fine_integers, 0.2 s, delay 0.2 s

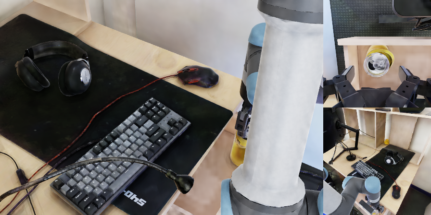R 271 -323 -6, 0 0 -100, 3 100 0, 80. Camera 88 448 852, 35 -60 -72, -86 -50 0
27129,-32324,-600,-464,-31383,-4,8002

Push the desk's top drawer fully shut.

24319,-32825,-733,-1842,-32147,-2562,2852
